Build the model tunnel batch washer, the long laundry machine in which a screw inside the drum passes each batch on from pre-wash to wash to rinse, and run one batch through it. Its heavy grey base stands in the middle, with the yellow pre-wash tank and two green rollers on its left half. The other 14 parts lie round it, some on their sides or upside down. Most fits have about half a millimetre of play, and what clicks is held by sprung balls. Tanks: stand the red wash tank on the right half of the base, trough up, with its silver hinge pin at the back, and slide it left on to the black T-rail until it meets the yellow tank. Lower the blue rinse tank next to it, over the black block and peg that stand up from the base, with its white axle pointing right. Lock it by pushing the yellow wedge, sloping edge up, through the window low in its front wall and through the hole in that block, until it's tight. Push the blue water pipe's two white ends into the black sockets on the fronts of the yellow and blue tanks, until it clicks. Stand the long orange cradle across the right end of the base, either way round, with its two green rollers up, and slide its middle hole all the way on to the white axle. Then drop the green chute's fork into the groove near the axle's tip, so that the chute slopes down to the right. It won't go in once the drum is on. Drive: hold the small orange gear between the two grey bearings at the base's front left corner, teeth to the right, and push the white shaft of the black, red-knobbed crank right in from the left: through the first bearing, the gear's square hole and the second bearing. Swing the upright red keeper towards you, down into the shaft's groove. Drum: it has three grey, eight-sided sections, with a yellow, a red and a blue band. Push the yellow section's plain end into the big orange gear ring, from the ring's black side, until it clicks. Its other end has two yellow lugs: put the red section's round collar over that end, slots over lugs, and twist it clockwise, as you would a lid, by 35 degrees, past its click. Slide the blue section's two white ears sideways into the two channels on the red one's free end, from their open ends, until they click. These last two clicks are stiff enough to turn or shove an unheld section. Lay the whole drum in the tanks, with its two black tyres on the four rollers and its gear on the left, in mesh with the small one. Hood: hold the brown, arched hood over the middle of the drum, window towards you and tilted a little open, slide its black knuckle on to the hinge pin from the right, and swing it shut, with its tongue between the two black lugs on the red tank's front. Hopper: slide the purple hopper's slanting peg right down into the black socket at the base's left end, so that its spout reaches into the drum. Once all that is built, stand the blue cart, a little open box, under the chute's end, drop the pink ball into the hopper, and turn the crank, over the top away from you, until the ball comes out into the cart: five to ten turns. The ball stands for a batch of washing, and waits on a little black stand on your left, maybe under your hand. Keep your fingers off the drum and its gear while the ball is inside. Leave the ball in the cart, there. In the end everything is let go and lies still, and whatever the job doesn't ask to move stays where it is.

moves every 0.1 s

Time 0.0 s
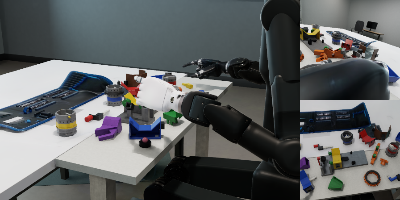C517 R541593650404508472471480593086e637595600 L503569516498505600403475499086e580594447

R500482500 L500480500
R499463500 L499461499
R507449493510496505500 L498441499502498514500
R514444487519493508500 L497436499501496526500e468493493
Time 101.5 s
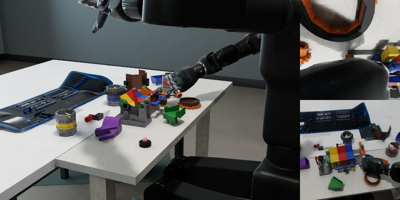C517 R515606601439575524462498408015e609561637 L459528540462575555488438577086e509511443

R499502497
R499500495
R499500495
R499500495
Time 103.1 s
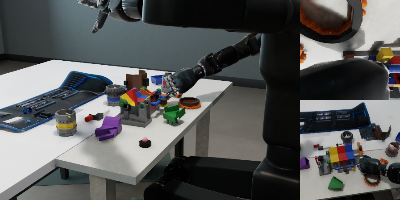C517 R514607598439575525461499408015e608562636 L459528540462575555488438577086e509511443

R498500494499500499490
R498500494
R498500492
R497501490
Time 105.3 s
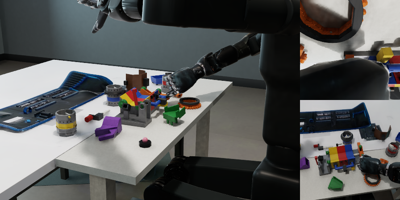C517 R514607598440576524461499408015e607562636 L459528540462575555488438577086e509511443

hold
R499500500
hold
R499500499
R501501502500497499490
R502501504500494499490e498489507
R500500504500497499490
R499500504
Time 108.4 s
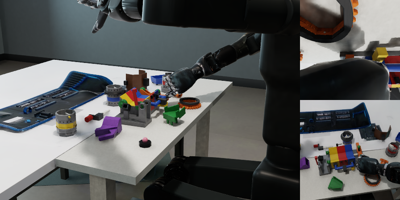C517 R513607596441577524461498408015e605561636 L459528540462575555488438577086e509511443

R499500498
R498500498
R498500498
R499500498
R498500499
R499500498
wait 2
R499500498
R498500499
R499500499499500499516
R499500499500500500516
R499500499500500500512
hold
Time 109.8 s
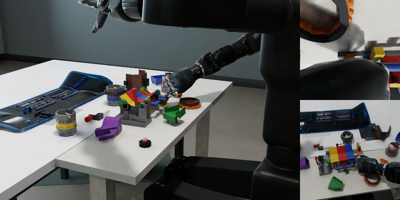C517 R513607595441577523461498408021e605561635 L459528540462575555488438577086e509511443

R500501502
R500501502
hold
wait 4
R511486497
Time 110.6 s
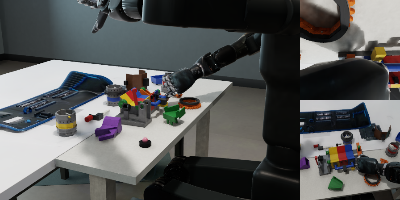C517 R513607595441577523461498408021e605561635 L459528540462575555488438577086e509511443

R521473494
R522463498492505501500
R518460507485511502500
R507474515478520500500
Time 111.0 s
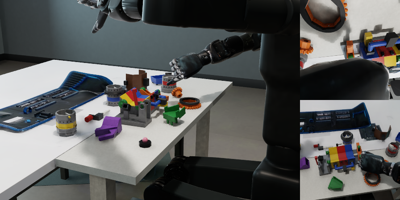C517 R519591595442579518452484414021e611559639 L459528540462575555488438577086e509511443

R499493519474525496500
R494504517472525493500
R492507513471524492500
R490508514471523492500
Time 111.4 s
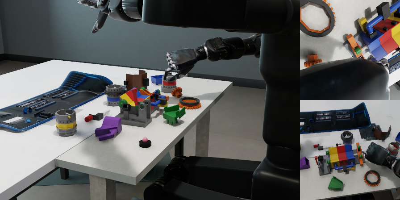C517 R516591602454589502424462447021e613565636 L459528540462575555488438577086e509511443

R489509512470522491500
R489510512469521490500
R488510510469520491500e491524475
R487512510468519491500e489525472
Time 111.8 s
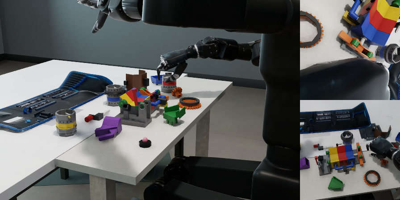C517 R512593608462590480410458485021e611571630 L459528540462575555488438577086e509511443

R487515505466518490500
R485516504466516490500
R483513504466515491500
R484514500470513491500e478510475
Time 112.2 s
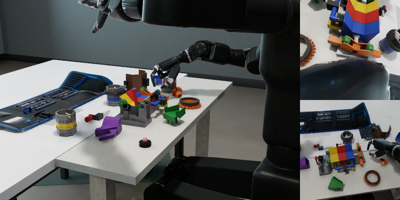C517 R507600612465575444407477528021e605577621 L459528540462575555488438577086e509511443

R484514496474511492500e478509474
R484512484481506496500
R486509478489502498500
R492504484495500499500
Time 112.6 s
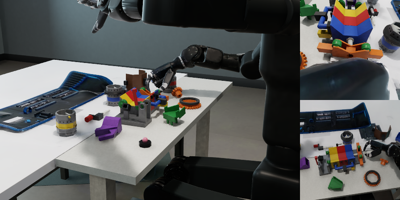C517 R502605608465563431408490538021e599579614 L459528540462575555488438577086e509511443

R496500493
R499500498
hold
hold
R499500497
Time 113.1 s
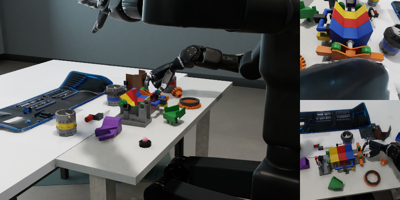C517 R502605607465563431408491538021e598579613 L459528540462575555488438577086e509511443

R499501494
R499501493
R499501493
R499501494e496505489
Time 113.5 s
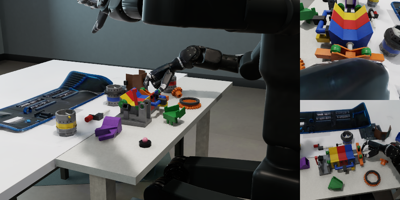C517 R501605606464563431409491539021e597580612 L459528540462575555488438577086e509511443

R498501493e496506486
R498501490
R499501491
R500501496
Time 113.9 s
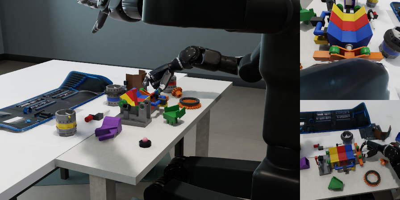C517 R500605604463562431409491540022e596581609 L459528540462575555488438577086e509511443

R501500498
R501500498
R501500498
hold
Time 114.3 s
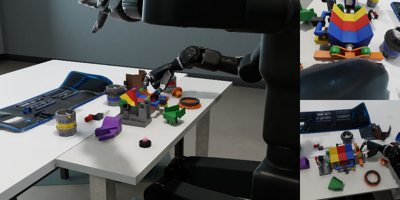C517 R500605604464562431409491539022e596581609 L459528540462575555488438577086e509511443

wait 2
R499500497500502499500
R497500494500504499500
R498500494499503500500
R498500493e497506485
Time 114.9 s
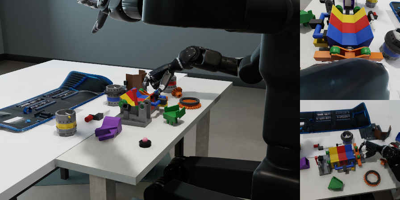C517 R500605603462563432409491542022e596582607 L459528540462575555488438577086e509511443

R498501493e496506483
R497500490
R498500491
R498500490
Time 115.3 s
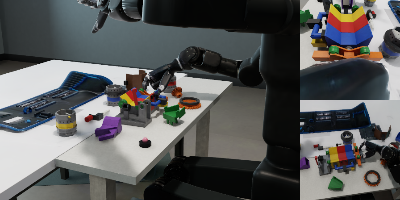C517 R499605603461563433411491544022e595583603 L459528540462575555488438577086e509511443

R498499490e496503488
R498499491e496503488
R498499490
R499500490
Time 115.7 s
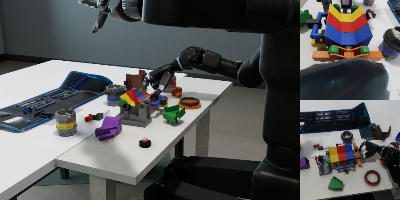C517 R499605603460563434411491544022e595584601 L459528540462575555488438577086e509511443

R499500490
R499499491
R499499491
R499499491
R499499491
R499499491
R499500491
R499500491
R499499492
R499499492
R500500497500497500500
R501500502500497500500
R502501504500497500500
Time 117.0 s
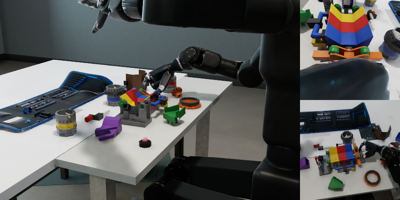C517 R499605602462563433410490542022e594584601 L459528540462575555488438577086e509511443

R501501501499496500500
R501501498499496499500e496499496
R500502501501502499500e497503489
R498500501500507500500
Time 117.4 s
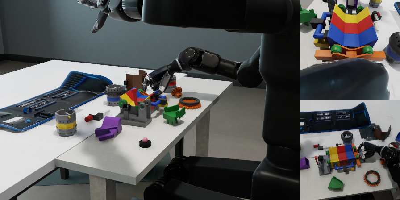C517 R500606600465563431408491538022e594584600 L459528540462575555488438577086e509511443

R499499501499503500500
R499498501499497501500
R499499500500498501500
R500501498501501500500e498503490
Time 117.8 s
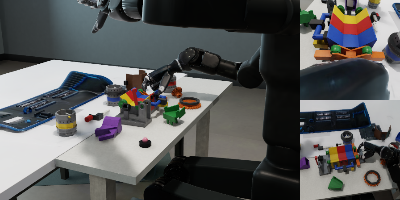C517 R499605600464563431409491539022e593584598 L459528540462575555488438577086e509511443

R500502499e498503490
R499499498
hold
R499499498
R499499498
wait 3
R499499497
R499500495
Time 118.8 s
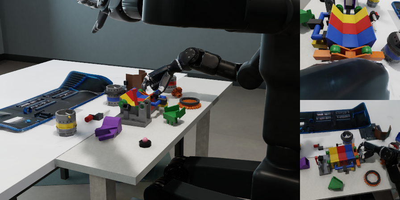C517 R499606600463563432409490541022e593584596 L459528540462575555488438577086e509511443

R499500495
R499500496
R500501496
R500501496
R500501496
R499500496
R499500496
R500501495
R500501495
R500501496
R500501496
R500501496
R500501496
R505495511 L512514499502501493492
R511490525 L525528498503503486492
